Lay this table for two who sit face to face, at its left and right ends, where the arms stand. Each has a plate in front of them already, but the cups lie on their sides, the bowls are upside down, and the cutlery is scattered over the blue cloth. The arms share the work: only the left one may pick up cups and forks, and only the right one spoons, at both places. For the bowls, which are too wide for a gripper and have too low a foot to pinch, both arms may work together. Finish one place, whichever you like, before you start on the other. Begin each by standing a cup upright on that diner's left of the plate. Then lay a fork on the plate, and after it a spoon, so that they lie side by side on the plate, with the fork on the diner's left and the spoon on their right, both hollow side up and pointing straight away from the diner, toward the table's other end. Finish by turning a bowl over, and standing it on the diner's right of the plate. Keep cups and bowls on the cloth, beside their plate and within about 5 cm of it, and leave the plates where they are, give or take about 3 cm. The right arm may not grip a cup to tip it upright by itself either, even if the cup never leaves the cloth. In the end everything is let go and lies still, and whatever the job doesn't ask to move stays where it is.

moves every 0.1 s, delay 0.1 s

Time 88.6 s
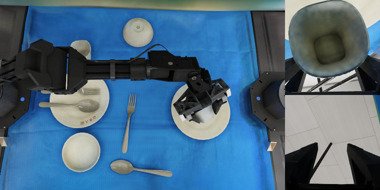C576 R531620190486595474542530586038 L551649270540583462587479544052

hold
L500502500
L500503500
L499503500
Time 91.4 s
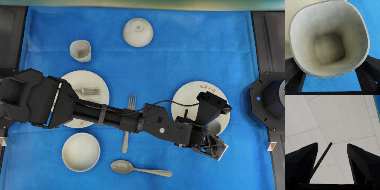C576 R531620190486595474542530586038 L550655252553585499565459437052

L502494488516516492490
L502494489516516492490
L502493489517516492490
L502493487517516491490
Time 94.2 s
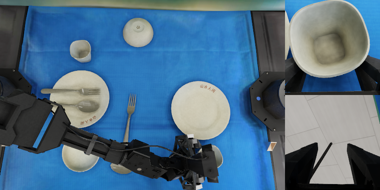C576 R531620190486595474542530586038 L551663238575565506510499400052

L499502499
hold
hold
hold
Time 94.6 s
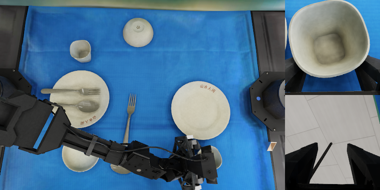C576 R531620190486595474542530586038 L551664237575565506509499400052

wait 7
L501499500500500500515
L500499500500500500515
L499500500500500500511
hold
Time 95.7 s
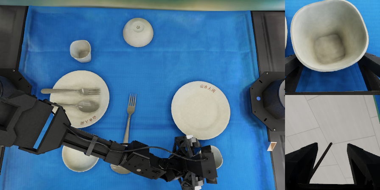C576 R531620190486595474542530586038 L551664237575566506509499400065

L496497499
L494494499
L491489497
L489480495
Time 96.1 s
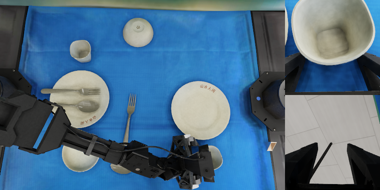C576 R531620190486595474542530586038 L548667238574567507510500400065

L486475494
L482475493
L476472496501501500500
L469472499503502501500
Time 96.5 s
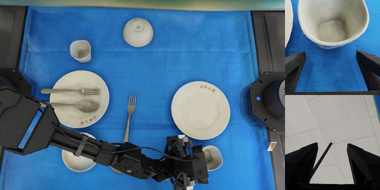C576 R531620190486595474542530586038 L542662238574567507509500400065

L470476505508505504500
L473481510513508508500
L476487512515510511500
L478490513514509512500
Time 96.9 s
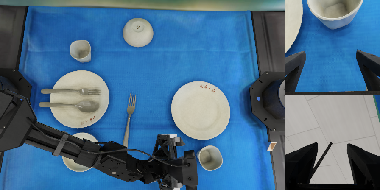C576 R531620190486595474542530586038 L533656240569572510499515401065

L481490513512510512493
L481492514511510512493
L482492516510511513489
L484492517509511513493
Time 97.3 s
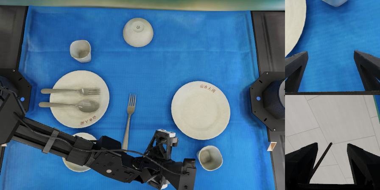C576 R531620190486595474542530586038 L526655243560579513482528406057

L484493517508512513489
L484493516507512514492
L484494514505514514488
L485493514503514514492
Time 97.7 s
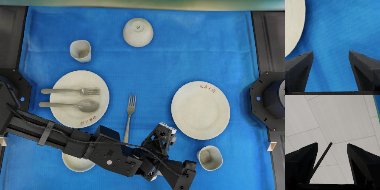C576 R531620190486595474542530586038 L520655248546588513457534417042

L487492514501514512500
L487492513500515512500
L486493512499516512500
L486494512498516512500
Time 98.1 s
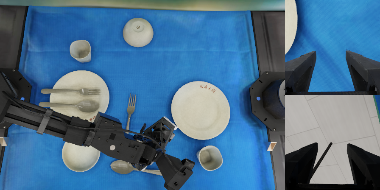C576 R531620190486595474542530586038 L515654252533594507435528430038

L486493511496516511500
L486494511495516511500
L486493511493516510500
L487492510492517509500
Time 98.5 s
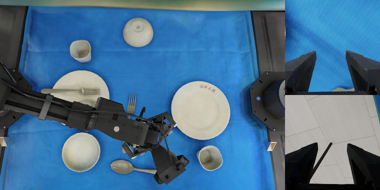C576 R531620190486595474542530586038 L510654256520598498417516446038

L487493510491517508500
L487493509490517507500
L486493510488516506500
L485494510487516505500
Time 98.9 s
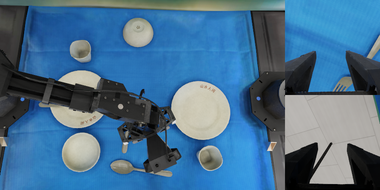C576 R531620190486595474542530586038 L505653260509598485406504467038

L485495510487516504500
L484495510486516504500
L483495508484516503500
L482494509483515502500
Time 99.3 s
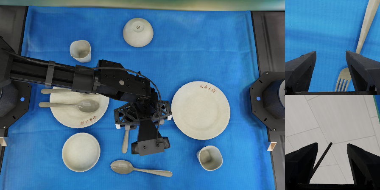C576 R531620190486595474542530586038 L501652263501596472401497487038

L483493510483513501500
L484494509484511500500
L487495507487507500500
L489495504489505500500
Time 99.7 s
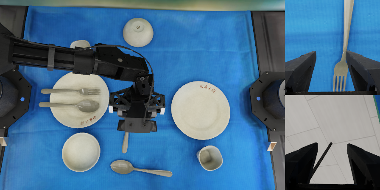C576 R531620190486595474542530586038 L495651268494589455400496506038

L490495502490504500500
L491496502491503500500
L491496503491503499500
L491496504491503499500
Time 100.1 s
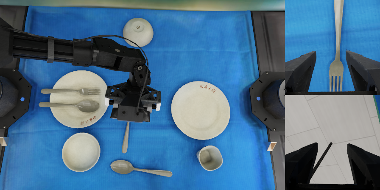C576 R531620190486595474542530586038 L493650269492585448401498512038

L491495503491502500500
L493495501494501500500
L496496500496500501500
L498497498497500500500
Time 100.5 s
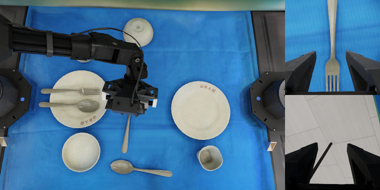C576 R531620190486595474542530586038 L491650271492583444401500515038

L498497498497500500500
L499497498
L498497498
L498498499
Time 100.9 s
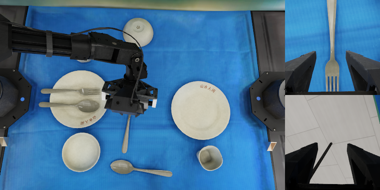C576 R531620190486595474542530586038 L491650270491582443401500515038

hold
hold
hold
hold
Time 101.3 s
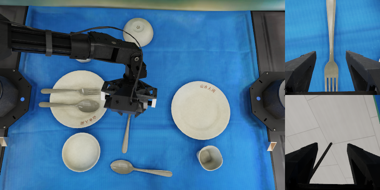C576 R531620190486595474542530586038 L490649270491581442401500515038

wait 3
L500506498
L499513495
L499521493500501501500
L499526491
L497530489
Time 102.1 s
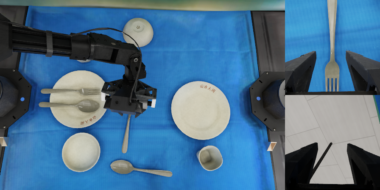C576 R531620190486595474542530586038 L491653270493581442401501514038

L496531488
L497529488
L497527490
L497524490
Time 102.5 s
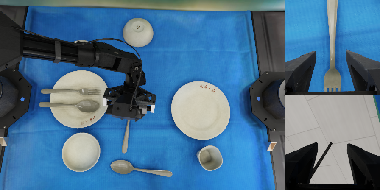C576 R531620190486595474542530586038 L490659268492581442401501515038

L496521491
L496518492
L496515493
L497511494
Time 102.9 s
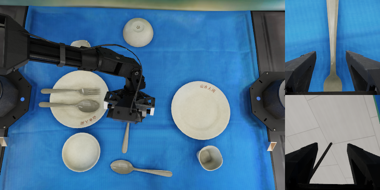C576 R531620190486595474542530586038 L490664266493581442401501514038

L496510495
L496509496500501502486
L497509496500501502486
L497508496500501502492
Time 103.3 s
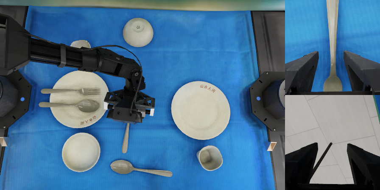C576 R531620190486595474542530586038 L490664266492581442401501515025

L497506496
L498504497
L500502499
L499502500500500500475
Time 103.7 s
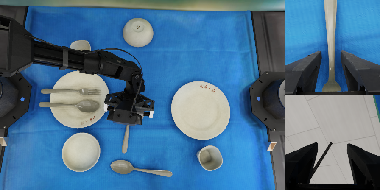C576 R531620190486595474542530586038 L489666265491581442401500515024

L500501500500500500475
L500500501500500500489
L500500500500500500494
L500500500500500500494
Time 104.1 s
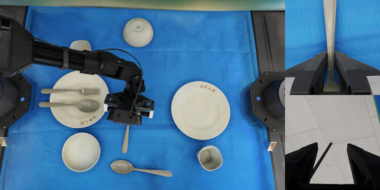C576 R531620190486595474542530586038 L489666265491581442401499515006

L500500500500500500494
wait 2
L500496500
L500492500
L500483500
L502474501
L503464500
L504459501
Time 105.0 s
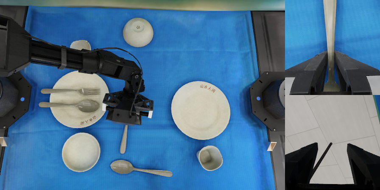C576 R531620190486595474542530586038 L488662265488581442401497516006

L506467501500500497494
L506479501500500497494
L506487502501500497494
L506489502501499497494
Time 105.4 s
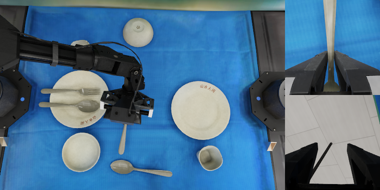C576 R531620190486595474542530586038 L488657265488580442401497517006

L506488501501499497494
L506489501500499497494
L505492501
L503495501
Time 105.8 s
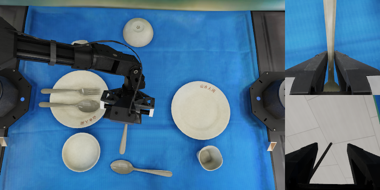C576 R531620190486595474542530586038 L489655265490581442401499516006

L502497500
L501498500
hold
hold
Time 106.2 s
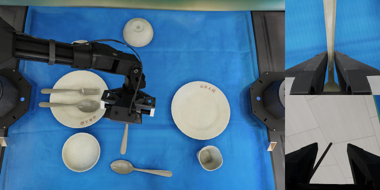C576 R531620190486595474542530586038 L489654265490581442401499516006

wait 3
L515500502500493500494
L529500503500485500494
L536502503499481500494
L535507504499479501494
L533508505498478501494
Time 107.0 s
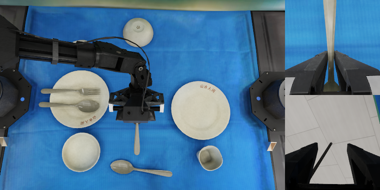C576 R531620190486595474542530586038 L500652265503581441400500495006

L532508505498478501494
L530508505499478501494
L530507505499478500494
L529507504499478500494
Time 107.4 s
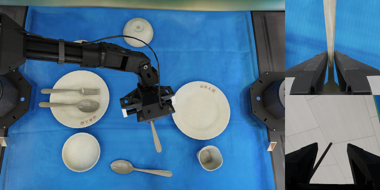C576 R531620190486595474542530586038 L509652266517580442404500472006

L528507503499478500494
L527507502499479500494
L527507500499480500494
L527508499500480499494
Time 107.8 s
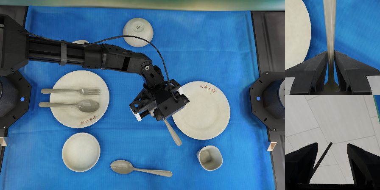C576 R531620190486595474542530586038 L520652268535578449418499443006

L527507499500480499494
L527507500500479499494
L527507500500479499494
L527508502501480499494
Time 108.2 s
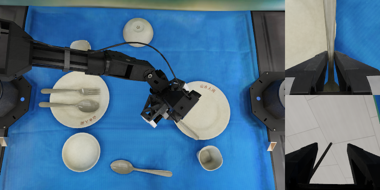C576 R531620190486595474542530586038 L529652269548577459436498423006

L528507502501480499494
L529506501501480499494
L529506502502480498494
L531505502503481498494
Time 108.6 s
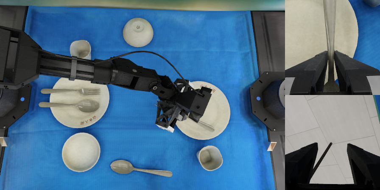C576 R531620190486595474542530586038 L539652270558577472460497408006

L531505501503481498494
L534505502503481497494
L536505502503482497494
L535507502504485497494
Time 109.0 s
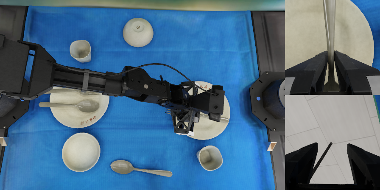C576 R531620190486595474542530586038 L550653271564576488487496401006

L530509502504488498494
L524509501504492498494
L517511500503496498494
L512511499503499498494
